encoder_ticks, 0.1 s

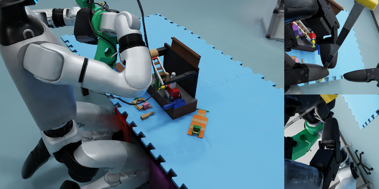R joints -58 -38 31 -24 -51 -62 2, 201 27 264, 65 47 -60, -71 65 -26, 25, tips 6 69 125, 3 103 118, -42 46 51. L joints -25 61 -29 -13 -46 -1 -26, 231 52 257, -58 -77 -28, -71 64 -29, 2, tips -3 -86 123, -3 -95 120, -46 -48 60. Camera -94 -681 655, 41 67 -62, 85 -53 0
1386,1615,2404,1775,1463,1339,2069,25,6,69,125,3,103,118,-42,46,51,1767,2738,1721,1902,1523,2040,1747,2,-3,-86,123,-3,-95,120,-46,-48,60

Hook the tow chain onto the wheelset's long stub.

1366,1606,2406,1789,1461,1323,2069,32,6,70,125,3,103,118,-42,46,51,1767,2738,1721,1902,1523,2040,1747,0,-3,-86,123,-3,-95,120,-46,-48,60
